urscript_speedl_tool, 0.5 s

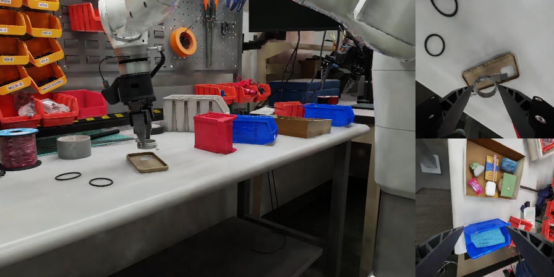R 475 78 1335, -27 94 21, -72 -34 61, 82. L -143 175 825, 13 99 1, -3 0 100, 48. Camera 239, 0 20 98, 100 0 0

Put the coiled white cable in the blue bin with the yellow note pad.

speedl(in_tool([0.000, 0.000, 0.000, 0.00, 0.00, 0.00]), a=5) # right
rq_move(1) # right
speedl(in_tool([-0.080, 0.062, -0.115, -0.12, 0.12, -0.35]), a=5) # left
rq_move(150) # left
